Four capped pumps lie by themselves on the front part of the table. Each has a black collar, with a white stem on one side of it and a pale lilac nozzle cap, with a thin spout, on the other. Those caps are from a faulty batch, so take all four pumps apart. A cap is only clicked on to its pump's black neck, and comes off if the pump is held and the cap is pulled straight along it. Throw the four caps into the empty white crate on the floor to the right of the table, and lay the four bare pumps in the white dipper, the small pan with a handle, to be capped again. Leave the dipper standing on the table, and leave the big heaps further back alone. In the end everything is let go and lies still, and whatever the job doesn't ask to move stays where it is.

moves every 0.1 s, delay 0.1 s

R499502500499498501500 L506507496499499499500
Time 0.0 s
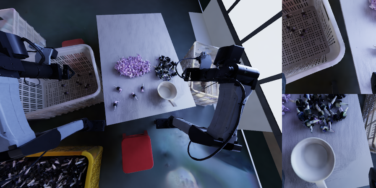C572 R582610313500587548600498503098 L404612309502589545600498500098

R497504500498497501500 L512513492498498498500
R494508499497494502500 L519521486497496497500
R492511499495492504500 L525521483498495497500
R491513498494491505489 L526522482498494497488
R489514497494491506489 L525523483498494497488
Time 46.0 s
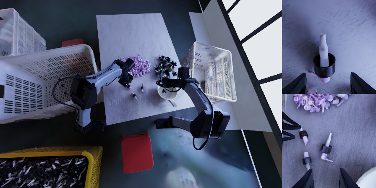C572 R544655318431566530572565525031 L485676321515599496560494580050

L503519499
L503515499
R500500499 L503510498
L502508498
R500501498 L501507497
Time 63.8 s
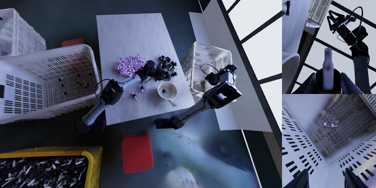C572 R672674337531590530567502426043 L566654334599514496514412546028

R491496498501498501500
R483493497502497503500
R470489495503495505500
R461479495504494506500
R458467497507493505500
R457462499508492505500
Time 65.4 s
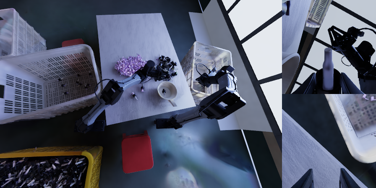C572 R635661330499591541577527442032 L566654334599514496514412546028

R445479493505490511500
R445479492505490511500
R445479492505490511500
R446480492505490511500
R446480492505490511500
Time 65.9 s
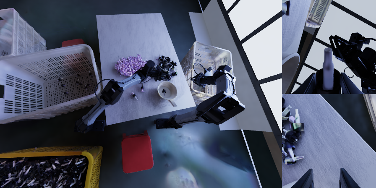C572 R618656328484588544579538452032 L566654334599514496514412546028

R445481491504489512500
R445481491504489512500
R445481490504489512500
R445482489504488512500
R445482489504488513500
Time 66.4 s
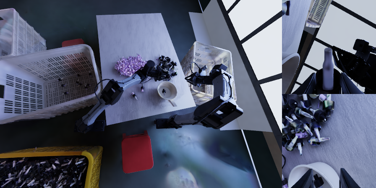C572 R602650326469584544579549463032 L566654334599514496514412546028

R445482489504488513500
R446484489503488513500
R458486490503491510500
R462488491502492509500
R466490491502492508500
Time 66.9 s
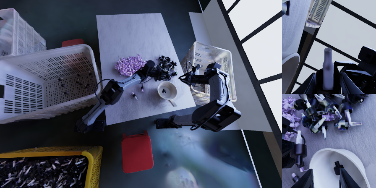C572 R586646325454579541577558474032 L566654334599514496514412546028

R466491491502492508500
R469491491502493508500
R476492491502495507500
R479494493502495506500
R480496494502495505500
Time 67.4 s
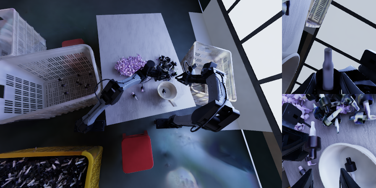C572 R579645324447576538575563479032 L566654334599514496514412546028

R479498495502495505500
R480499495501495505500
R482500496502496505500
R484499497502496505500
R486500497502497505500
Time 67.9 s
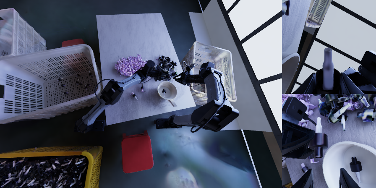C572 R576646324444574536574565482032 L566654334599514496514412546028

R488498497502497504500
R489499496501498504500
R490499496501498503500
R490499496501498503500
R490499495501498503500
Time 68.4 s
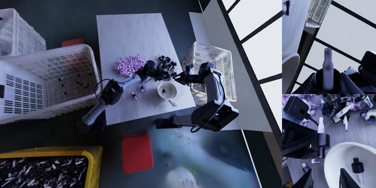C572 R575646324442573536573566483032 L566654334599514496514412546028

R491498496501498503500
R495496497
R497495499
R498496499
R499498499
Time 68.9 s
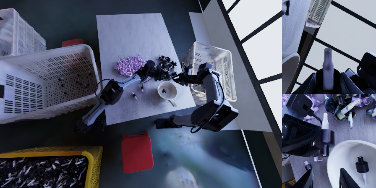C572 R573646323440571536572568485032 L566654334599514496514412546028

hold
hold
hold
R496506504498501499500
R493509508498502499500
R492512510497503498500
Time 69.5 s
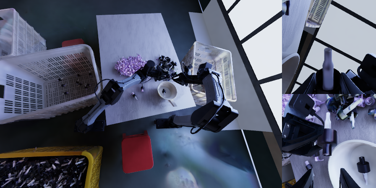C572 R571646323439571535572568486032 L566654334599514496514412546028

R495511511497504497500
R501509510498505497500
R503509509498504497500
R504511507498504497500
R502512507498503497500
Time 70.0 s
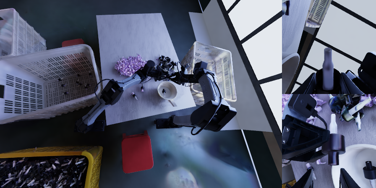C572 R567648326439571535571568485032 L566654334599514496514412546028

R501512506498503498500
R502512506498503498500
R502512507498503497500
R503510506498503497500
R504509505498502497500
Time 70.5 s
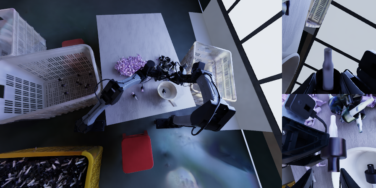C572 R566650326440571535571568484032 L566654334599514496514412546028

R506508504498503498500
R506507504498503498500
R506508503498503498500
R506507503498502498500
R505507502498502498500
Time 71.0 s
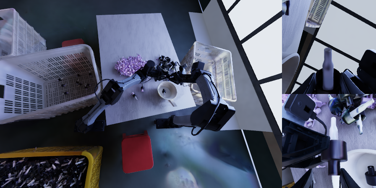C572 R566650327440572536572568484032 L566654334599514496514412546028

R504506502
R503504501
R502502501
R501501500500500500468
R500500500500500500468
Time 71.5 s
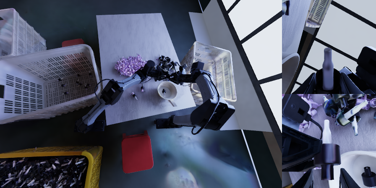C572 R567652328442573536573566482021 L566654334599514496514412546028

R500500500500500500489
R499499500500500501492
R499499500500500501492
R499499500500500501492
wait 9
L500500500500500500518
L500500500500500500518
L500500500500500500515
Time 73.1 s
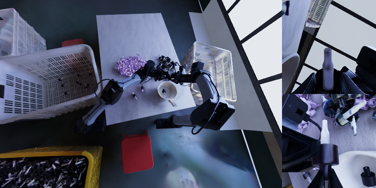C572 R567652328442573536573566482008 L566654334599514496514412546037

hold
hold
hold
L490500501500499500500
L481499502500498500500
R502499493496501496492 L469500497499496501500
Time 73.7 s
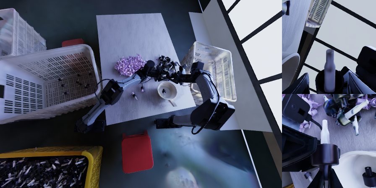C572 R566652328441573536572567482008 L565655334599514496515412546045

R503497487493503492492 L461496495500494502500
R505494479489505486492 L456498494498490506506
R506489473486506481492 L457498494498487510506
R507486468486505477492 L460500491498485514500
R510487465485506475492 L461505489497485518500
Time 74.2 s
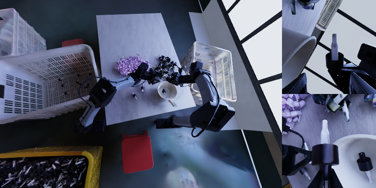C572 R566652322450582527578557472008 L551655328597523504518417552050

R512495461484506474492 L460515486495485523500
R513500460484506473492 L459524485494485526500
R514507462486504471492 L459531479494487529500
R515513465488503470492 L458535475494489531500
R515522469490501469492 L457536474494490532500
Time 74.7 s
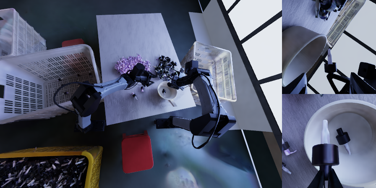C572 R567652310476596514589527464008 L537651322588545518527423558050

R517526475492500469492 L454536474495491533500
R517527484496499468492 L452537474495492534500
R518526492499498467492 L451538472496494535500
R517528500503499471492 L450538472497495536500
R517533504504499475492 L449536472498496536500
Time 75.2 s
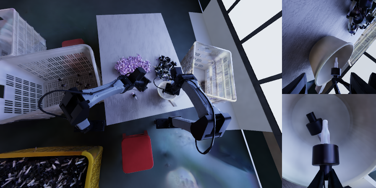C572 R568664300508600502595493469008 L525656313567571523544437564050

R517533506505501482492 L449531473499498536500
R514529508505501488492 L450526475500499535500
R511515510506502492492 L452522477502501534500
R509504510506501493492 L454520478502502533500
R508499508505501494492 L461517484502502526500
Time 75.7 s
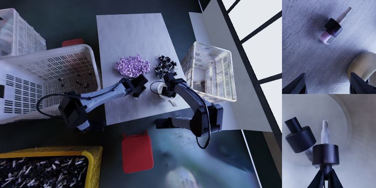C572 R570676300521598503593481470008 L512663303537590522564458564050

R508499504503501494492 L465516487502502524500
R508499501502501494492 L467518489502502522500
R508499500501500494492 L470518489502502521500
R506499499501500495492 L473518490501503519500
R504499500501500497492 L476517492500502517500
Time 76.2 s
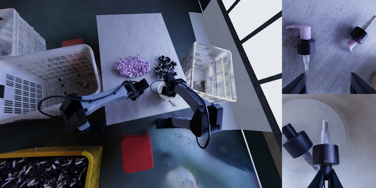C572 R571676302524597506592479468008 L505666298520595524573469561050

R502499500 L479519495500502516500
L482521496500502516500
L484523496500502516500
L484526495500502517500
L483528495499502517500
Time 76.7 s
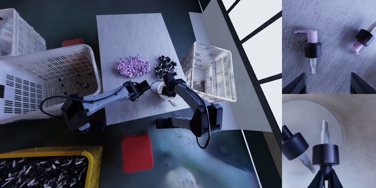C572 R572676302527596506592477468008 L503667298513596526577473559050

L483524496499501515500
L484520497499501513500
L485517497499500512500
L486517497499501511500
R500499500500500500524 L486517496498500511500
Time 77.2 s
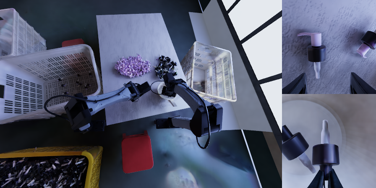C572 R572676302527596506592477468008 L503669298509596527578477558050

R500499500500500500524 L485518496498500511500
R500500500500500500519 L487516496498500509500
L491509497499500506500
L494504498500500503500
L497502499
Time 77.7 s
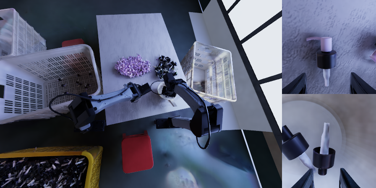C572 R572675302527596507592477468031 L500672297501597525580484558050

L498502499
L498502499
L499502499
L499502499
L499502499
L499502499
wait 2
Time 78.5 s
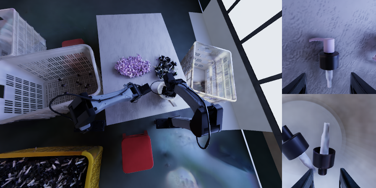C572 R572675302527596507592477468031 L499673297500597526580485558050

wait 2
R500491500 L502506500503500501500
R500482500 L504513500505500502500
R500472503498499503500 L504518502508499502500
R500465506496499506500 L504520506510497502500
R500471506492497512500 L503517510509496500500
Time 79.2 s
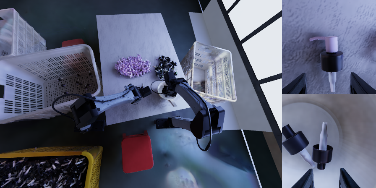C572 R572670303526596507592478468031 L499677295497596529582486556050

R500480501487495517500 L504514513507496498500
R498489498484492521500 L504510513504497498500
R495493498484490524500 L503508511503497498500
R493493500487489526500 L503504509502498498500
R492492501490489528500 L502501507502498498500
